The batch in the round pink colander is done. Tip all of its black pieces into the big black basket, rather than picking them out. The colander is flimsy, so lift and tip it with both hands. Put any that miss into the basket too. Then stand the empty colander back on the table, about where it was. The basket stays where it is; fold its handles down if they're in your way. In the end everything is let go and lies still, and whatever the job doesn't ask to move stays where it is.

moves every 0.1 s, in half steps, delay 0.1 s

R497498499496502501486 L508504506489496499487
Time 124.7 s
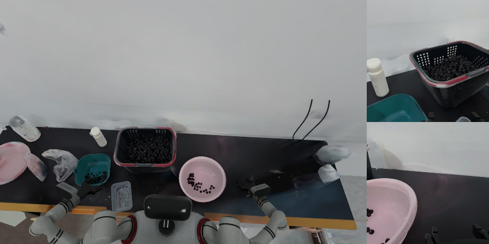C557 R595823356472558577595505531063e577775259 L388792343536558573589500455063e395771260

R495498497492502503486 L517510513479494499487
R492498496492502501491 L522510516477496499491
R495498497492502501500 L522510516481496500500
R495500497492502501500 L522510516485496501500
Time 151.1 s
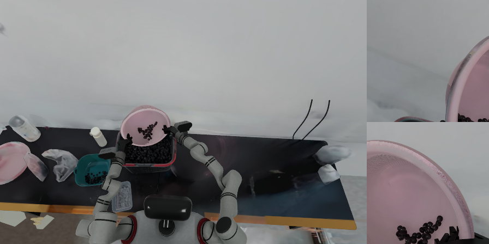C557 R474784429440540570580534550005e557753329 L421784414508518598594467498006e400778281

R496490495528500510495 L493488498529498505494
R497490491528500508495 L491490492529498505494
R498490486530500507495 L492488490529498505495
R501490483526498508495 L494488487527498506495
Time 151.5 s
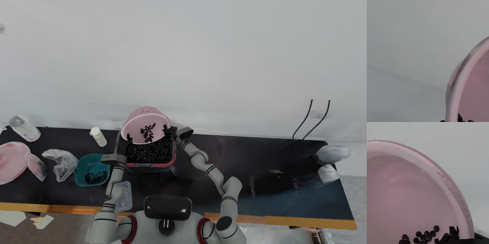C557 R474783429438521576578527556005e558760323 L421782413508498600596472492006e410782277

R501492483523498507495 L495490485525498505495
R502492487519500506495 L496492487520498504494
R500494487515500506495 L494492489516498503494e489498506
R500496487512500504495 L494492489514498504495e481496506
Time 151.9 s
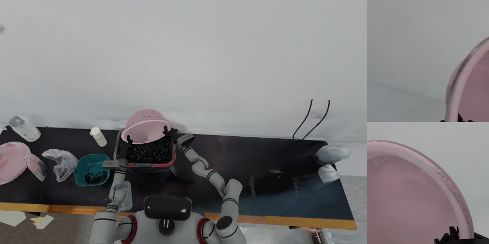C557 R475782426438507578577522560005e560763321 L422781410508484598597478489006e414783276

R498496486511498503495 L491494490511500501495
R498496488511498503495 L493494492511500503494
R499494490511500503495 L493492492511498503495
R499496492509500501495 L492494494509498501495
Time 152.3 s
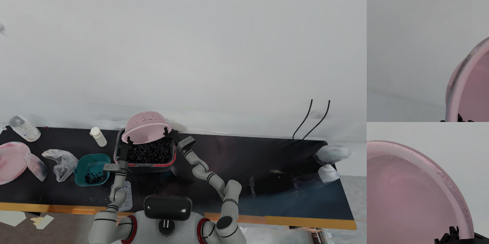C557 R476781424437499578576519562005e560764320 L422781408509476597597480487006e412782277

R499498490507500502495 L492496494507498502495e478494511
R498498488508498504495 L491494492509498501495e473492513
R496498487509498503495e496500501 L491494490509500501495
R496496489509500501495 L491494490509500501495
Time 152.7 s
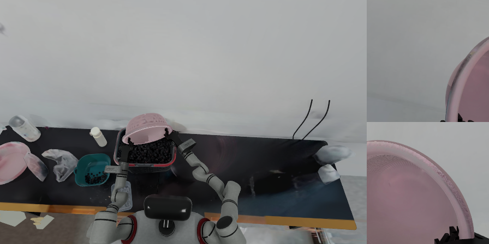C557 R476781422438494578576517562005e559765319 L423781407509472596597483486006e410782279

R496494489509500503495 L491492492511498501495
R500496487508500504495 L493494492509498503495
R498496488508498504495 L493494492509498501495e489496516
R497496491507498502495 L492494494507498502495e484494516
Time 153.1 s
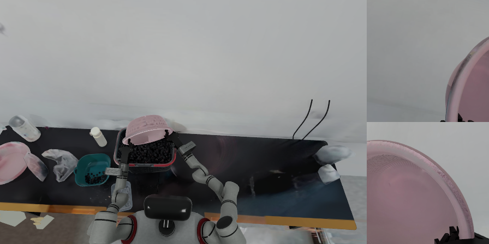C557 R477781421438489578576515563005e558766318 L423781405509467594598485485006e410782281

R494496494 L489494497
R492494494 L487492500
R494496496 L487494500
R494496496 L487494500
